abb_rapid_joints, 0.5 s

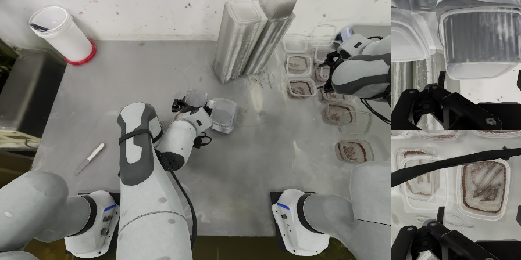R joints -100 8 82 -150 -6 175 -101, 512 -525 156, 40 -2 -92, -91 3 -40, 88. L joints 52 -58 -111 -152 -3 207 -65, 415 1 136, 82 -19 -53, 27 96 7, 87. Camera 70 2 717, 35 0 -94, -1 -100 0
T_ROB_R: MoveAbsJ [-99.8,7.6,81.5,-150.4,-6.2,174.6,-100.7], vmax, fine, tool0;
T_ROB_R: g_MoveTo 87.5;
T_ROB_L: MoveAbsJ [51.7,-58.4,-111.0,-152.3,-2.9,206.5,-64.6], vmax, fine, tool0;
T_ROB_L: g_MoveTo 87.1;

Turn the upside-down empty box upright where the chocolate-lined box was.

T_ROB_L: MoveAbsJ [53.5,-60.4,-113.1,-151.2,-3.3,207.7,-66.0], vmax, fine, tool0;
T_ROB_L: g_MoveTo 87.6;
